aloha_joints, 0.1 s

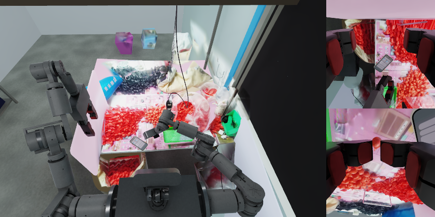R joints -23 115 -158 46 -144 77 -139, 563 47 43, 39 18 -90, -41 91 0, 3. L joints -54 86 124 -15 -20 -130 103, 463 409 363, 0 3 -100, 100 2 0, 106. Camera -106 -6 1230, 62 -4 -78, -4 -100 1
[-0.946, 1.502, 2.171, -0.261, -0.354, -2.269, 1.806, 1.00, -0.400, 2.011, -2.764, 0.807, -2.509, 1.347, -2.419, 0.03]

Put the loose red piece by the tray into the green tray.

[-0.946, 1.502, 2.171, -0.261, -0.354, -2.269, 1.806, 1.00, -0.377, 2.001, -2.759, 0.836, -2.495, 1.370, -2.421, 0.00]
